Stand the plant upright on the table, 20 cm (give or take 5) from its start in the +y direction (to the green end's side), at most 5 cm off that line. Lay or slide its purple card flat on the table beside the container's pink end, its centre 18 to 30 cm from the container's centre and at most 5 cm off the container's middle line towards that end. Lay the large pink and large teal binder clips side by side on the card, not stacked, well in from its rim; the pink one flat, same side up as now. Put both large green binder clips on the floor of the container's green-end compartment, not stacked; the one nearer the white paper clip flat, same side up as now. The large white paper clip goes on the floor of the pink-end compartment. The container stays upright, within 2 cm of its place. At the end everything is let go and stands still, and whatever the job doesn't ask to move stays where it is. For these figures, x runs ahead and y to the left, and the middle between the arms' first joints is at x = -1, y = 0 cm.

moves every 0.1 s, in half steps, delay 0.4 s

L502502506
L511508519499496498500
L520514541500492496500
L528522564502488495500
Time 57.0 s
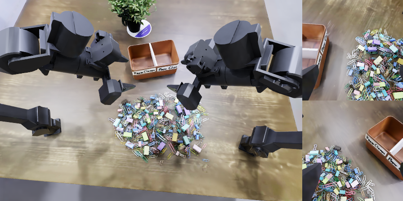C568 R515599311433565534547502588086 L483600313572565523530500405087

L531530587501484493500
L531538606503480492500
L524544625502478490500
L511550637504478489500
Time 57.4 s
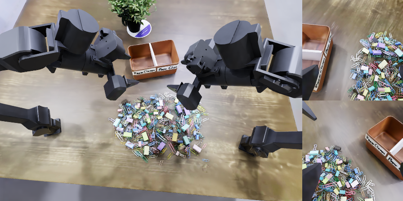C568 R515599311433565534547502588086 L486602319572564526534499406087

L495558648506476489500
L478564656506474489500
L459568657507472491500
L442570652509474490500
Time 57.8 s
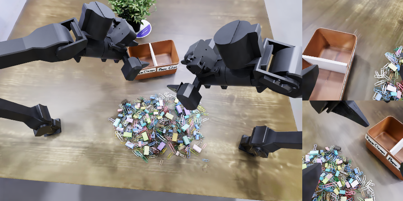C568 R515599311433565534547502588086 L491610337572560536545499411087

L425572644509474492500
L413570631509474492500
L404564616510476493500
L401562598510478493500
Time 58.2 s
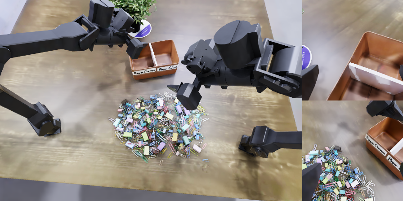C568 R515599311433565534547502588086 L485625371567553552562497422087

L405554578509480496500
L413548562507482497500
L427538547507486497500
L444528533506490498500
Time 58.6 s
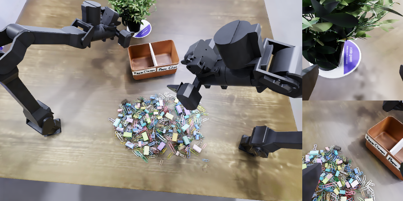C568 R515599311433565534547502588086 L467639396560545566575498434087

L468516516
L489506505
hold
hold
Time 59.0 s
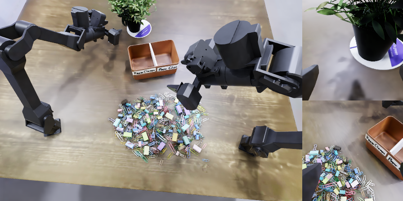C568 R515599311433565534547502588086 L451649407553540575582499443087

hold
hold
L510508502507504495500
L519514503513508490500
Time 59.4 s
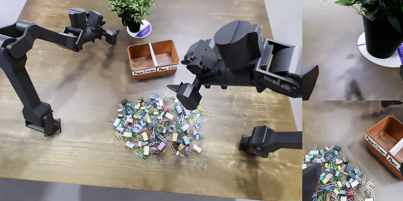C568 R515599311433565534547502588086 L449650408552540576583499444087

L523516503515512489500
L520512502511510491500
L519514503511508491500
L523514503513510490500
L525516502515512489500
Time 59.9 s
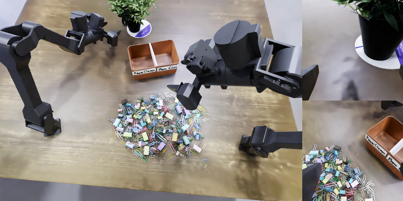C568 R515599311433565534547502588086 L451652409556533576581499441087

L524512505515510489500
L526510509509508492500
L526506510506506493500
L527504512507506495500
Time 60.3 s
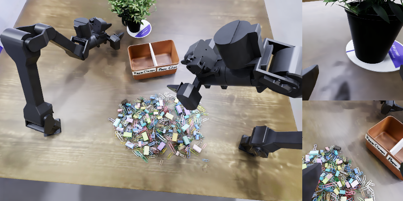C568 R515599311433565534547502588086 L455656409563523574576499436087

L527506512507504495500
L528506514507504495500
L523504512507504495500
L520500515503504497500
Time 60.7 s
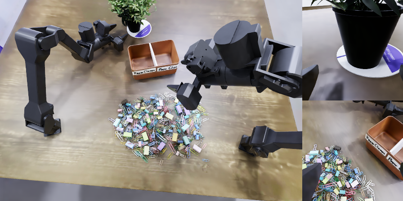C568 R515599311433565534547502588086 L460658411568514572573499432087

L521498517
L521496519500502500500
L520498515502502499500
L511496510
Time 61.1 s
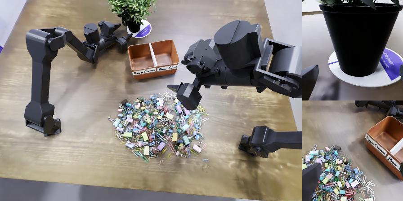C568 R515599311433565534547502588086 L465660413570509571571499429087

L510498509
L513498510500502500500
L512498512
L512496512
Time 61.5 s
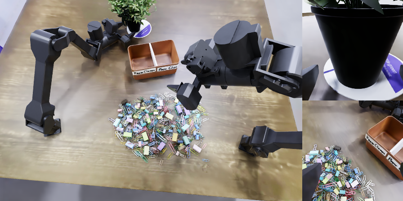C568 R515599311433565534547502588086 L469659416572509569570499428087

L511498510
L510498509500502500500
L508500508
L508498508
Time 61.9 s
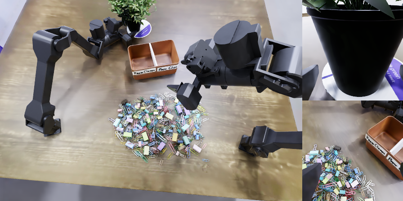C568 R515599311433565534547502588086 L471659418572509569569499428087

L509498507
L509498507
L504498505
L504500505500502500500
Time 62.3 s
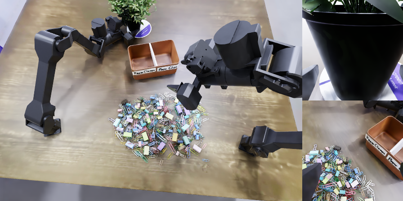C568 R515599311433565534547502588086 L472659420573509568569499427087

L507498506
L506496508
L508498508
L508498508
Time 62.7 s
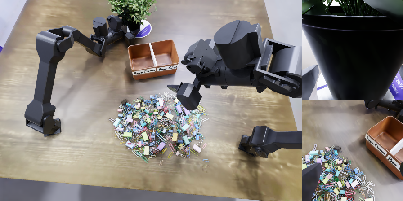C568 R515599311433565534547502588086 L474659421573509568568499427087

L509500505
L507498506
L504498505
L502498504
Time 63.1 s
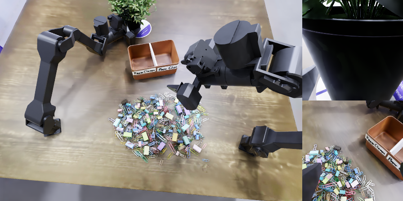C568 R515599311433565534547502588086 L475659422573509567568499426087

hold
hold
hold
hold
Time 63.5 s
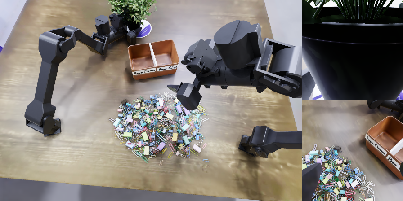C568 R515599311433565534547502588086 L476659423574509567567499426087

L502498499500502500467
L502500499500502500467
L500502500500500500482
L500500500500500500493
L500500500500500500493
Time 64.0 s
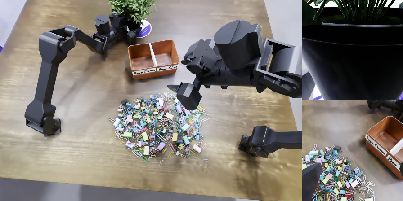C568 R515599311433565534547502588086 L476659423574509567567499426080

L501502497500500500493
L492482501
L486462504500496500490
L474446511502492499490
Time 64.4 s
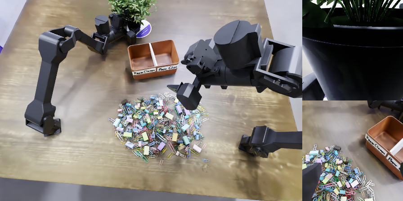C568 R515599311433565534547502588086 L476659424573509567568499426061

L465438515502490499490
L476462510502494499490
L491484504
L502494499
L503494501
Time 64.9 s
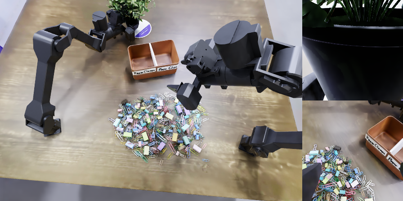C568 R515599311433565534547502588086 L473653424572510569570499428061

L499494503
L501492502
L498494501
hold
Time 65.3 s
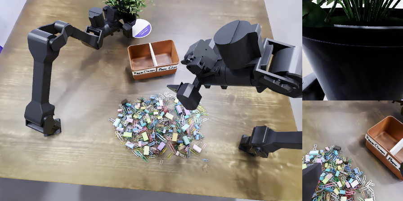C568 R515599311433565534547502588086 L471650426570510571571499430061

L499496503
hold
hold
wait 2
L441508510498488501490
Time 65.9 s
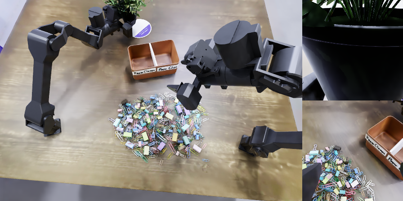C568 R515599311433565534547502588086 L471649426570509571571499430061

L310516525500462500490
L210524519499442498490
L246518501500448500490
L383506492500476500490
L484500494
L506500499
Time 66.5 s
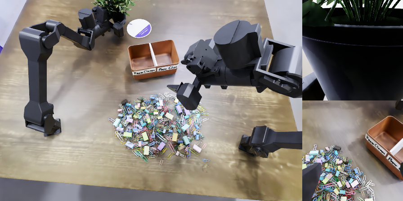C568 R515599311433565534547502588086 L448652428558509581581499442061

L500498500
hold
hold
hold
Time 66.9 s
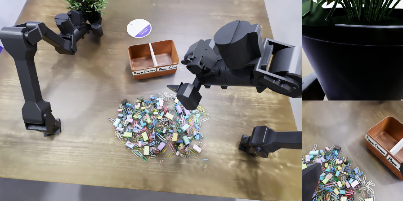C568 R515599311433565534547502588086 L425653428543509590590499456061

hold
L500514500
L501524502
L501532502
L500522500
L500520500
L501520502
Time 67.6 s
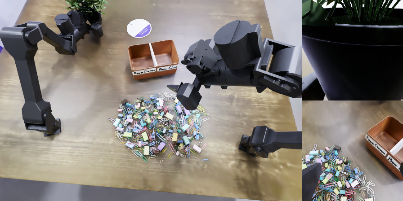C568 R515599311433565534547502588086 L425654428543509590590499457061

L501516502500500500526
L500504500500500500526
L500502500500500500518
L502502499
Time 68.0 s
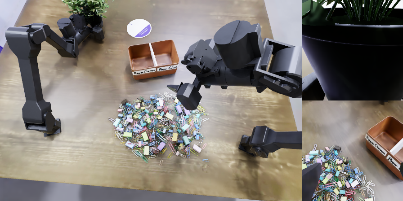C568 R515599311433565534547502588086 L425658428543509590590499457061

hold
hold
L493502490496498502500
L489498479494498502500
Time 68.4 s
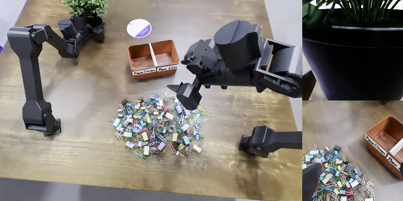C568 R515599311433565534547502588086 L425659428543508590590499457087

L486496473494498502500
L489494474496498502500
L489494474494498502500
L487492475493498503500
L487490475493496503500
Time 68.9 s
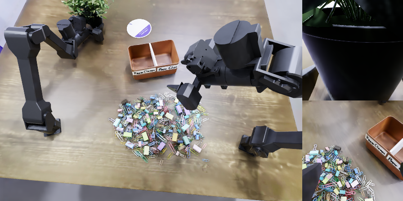C568 R515599311433565534547502588086 L424659425543511590590499457087

L487492475493496503500
L489490474493498503500
L492494482494500502500
L482478464485498506500
